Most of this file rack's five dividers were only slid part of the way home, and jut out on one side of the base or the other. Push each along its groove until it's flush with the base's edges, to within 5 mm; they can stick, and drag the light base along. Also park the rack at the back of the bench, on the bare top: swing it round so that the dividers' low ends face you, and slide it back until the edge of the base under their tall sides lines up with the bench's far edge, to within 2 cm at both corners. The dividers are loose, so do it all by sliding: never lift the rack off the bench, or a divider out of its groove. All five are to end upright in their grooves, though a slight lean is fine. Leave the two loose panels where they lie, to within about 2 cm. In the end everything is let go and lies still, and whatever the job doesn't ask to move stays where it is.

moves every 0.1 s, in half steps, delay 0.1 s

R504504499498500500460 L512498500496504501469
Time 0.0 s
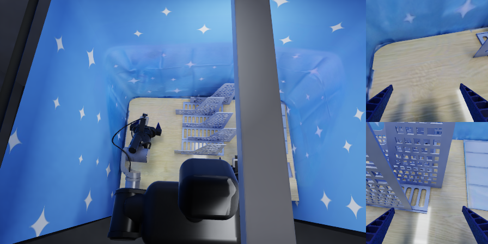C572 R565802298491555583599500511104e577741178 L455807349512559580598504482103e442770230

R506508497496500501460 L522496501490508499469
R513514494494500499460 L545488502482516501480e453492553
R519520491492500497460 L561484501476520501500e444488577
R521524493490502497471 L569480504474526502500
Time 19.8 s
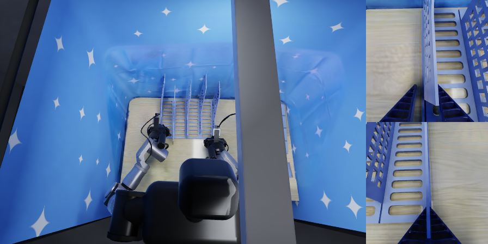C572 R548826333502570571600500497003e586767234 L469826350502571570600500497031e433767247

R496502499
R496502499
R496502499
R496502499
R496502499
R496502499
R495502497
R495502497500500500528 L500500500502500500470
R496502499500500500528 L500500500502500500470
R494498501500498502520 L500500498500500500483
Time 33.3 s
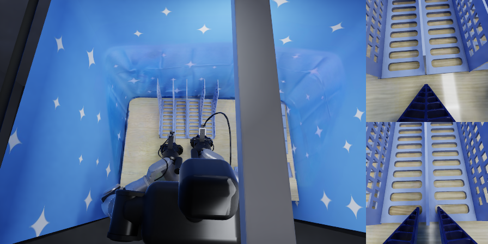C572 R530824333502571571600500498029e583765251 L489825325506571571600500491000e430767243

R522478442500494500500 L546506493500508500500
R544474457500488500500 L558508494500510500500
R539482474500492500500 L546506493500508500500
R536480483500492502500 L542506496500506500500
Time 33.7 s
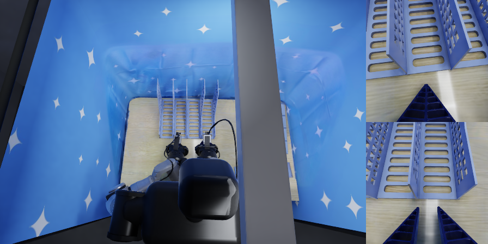C572 R536820323499571571600499502029e593763244 L498826324510571570599500487000e435768245

R550476481500490502500 L552508495500508500500
R548480485500492500500 L546506495500508500500
R535482487500492500500 L527508502
R535484489500492500500e539474474 L518508510
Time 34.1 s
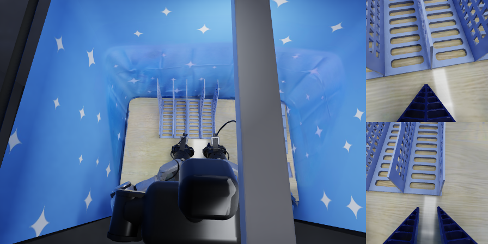C572 R544816320494571571600500508029e604757241 L506828323513571570598500482000e439769247

R535486489e535474475 L514508510500502500500e505498523
R527488488500496502500 L511506508e500496526
R519490491 L507504507500504502500
R511496494 L503506510
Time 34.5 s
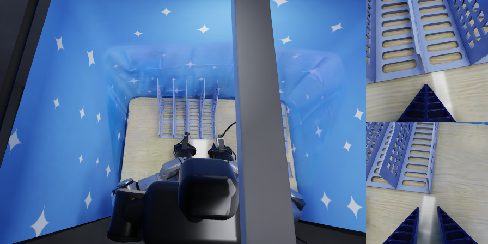C572 R551814318491570570599500513029e611752237 L509829325514571569598500481000e441769250

L500506514
L498504514
L500502512
L500502512
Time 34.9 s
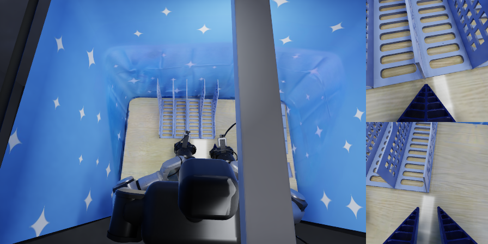C572 R551813318491570570599500513029e612751237 L509830327514571569598500480000e441769252

L500500514e497494523
L500500514e495494525
L499500508
hold
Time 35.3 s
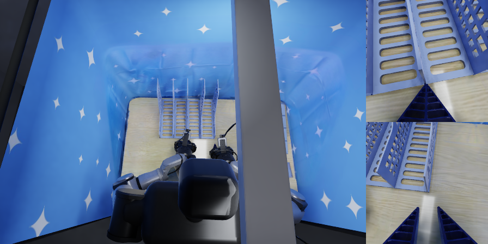C572 R551813318491570570599500513029e612751237 L509830329514571569598500480000e441768255

hold
hold
hold
L495492493500498500530
L492484487500498500530
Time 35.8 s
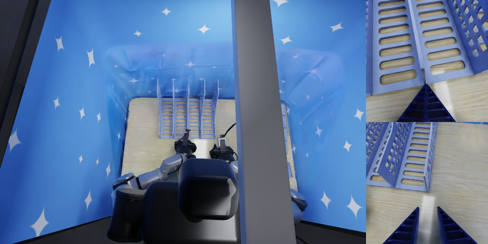C572 R551813318491570570599500513029e612751237 L509830329514571569598500481004e441768255

L490468471500496500523
L486454462500494500505
L490448455500494498500
L488448455500494498500
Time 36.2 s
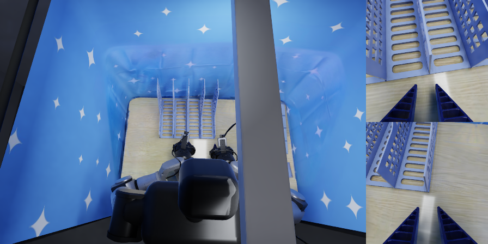C572 R551813318491570570599500513029e612751237 L506823323511571570599500484030e439768252

L494470473
L501490492
hold
hold
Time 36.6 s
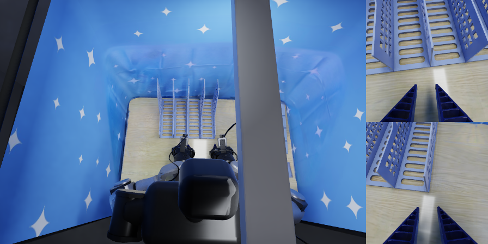C572 R551813318491570570599500513029e612751237 L505818319510571570599500486030e438768249

hold
hold
hold
hold
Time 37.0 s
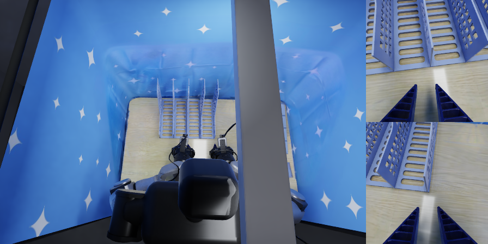C572 R551813318491570570599500513029e612751237 L505818319510571570599500486030e438768249

hold
hold
hold
hold
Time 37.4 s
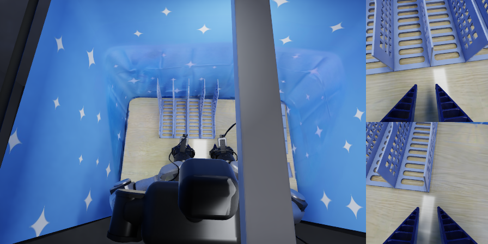C572 R551813318491570570599500513029e612751237 L505818319510571570599500486030e438768249

hold
hold
hold
hold
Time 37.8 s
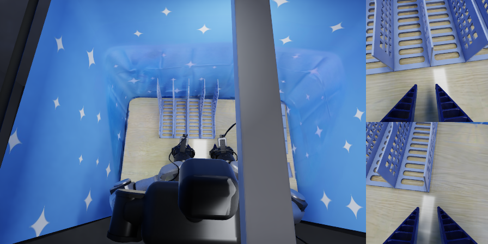C572 R551813318491570570599500513029e612751237 L505818319510571570599500486030e438768249

done
